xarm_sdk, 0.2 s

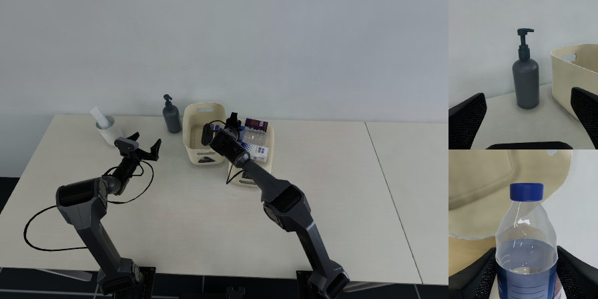R 511 -22 184, 69 -16 -70, 68 -16 71, 62. L 492 315 160, 94 -31 -12, -31 -95 -1, 92. Camera -81 -6 952, 56 2 -83, 2 -100 -1
right.set_servo_cartesian([510.8, -22.3, 183.9, 134.7, -0.3, 76.9])
right.set_gripper_position(497)
left.set_servo_cartesian([491.9, 315.0, 159.8, -174.9, -83.2, -23.3])
left.set_gripper_position(739)

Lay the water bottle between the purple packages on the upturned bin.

right.set_servo_cartesian([510.8, -22.4, 183.8, 134.7, -0.3, 76.9])
right.set_gripper_position(217)
left.set_servo_cartesian([492.0, 315.0, 160.1, -174.3, -83.1, -23.9])
left.set_gripper_position(742)
